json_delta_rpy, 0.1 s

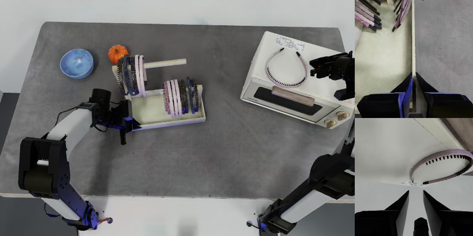R 466 -422 265, 66 28 -70, -30 95 10, 24. L 332 157 34, 8 -64 -77, -99 -14 1, 5. Camera 4 0 929, 38 1 -93, 1 -100 -1

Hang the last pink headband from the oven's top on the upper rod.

{"right": {"position": {"x": 4.3, "y": -0.7, "z": -5.4}, "rotation": {"roll": -0.1, "pitch": 0.0, "yaw": 0.8}}, "left": {"grip": 0.00}}
